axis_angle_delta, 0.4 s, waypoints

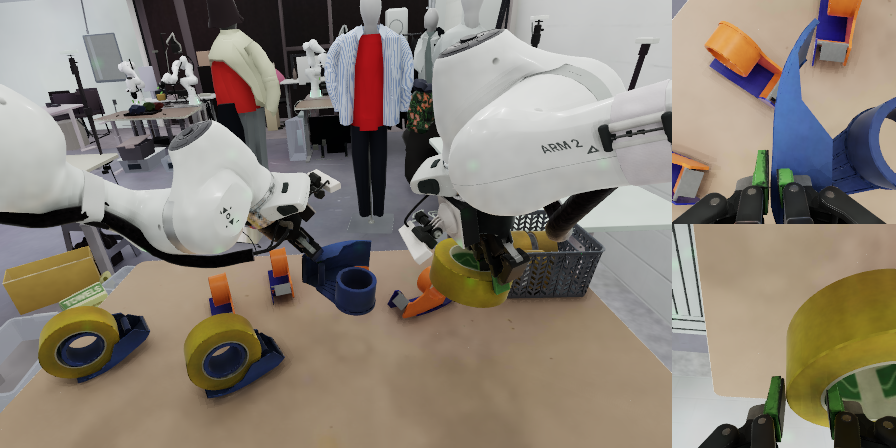R 380 -265 226, 13 -24 -96, 96 27 6, 28. L 535 20 184, 40 -40 -83, -81 -58 -11, 4. Camera -93 -56 569, 89 5 -45, 2 -100 -7

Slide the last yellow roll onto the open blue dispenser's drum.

right position: 2.5 8.1 3.8; rotation: -0.08 -0.17 0.98 16.9; gripper: 0.0
left position: 0.0 0.0 0.0; rotation: 0.38 0.92 0.06 0.1; gripper: 0.0
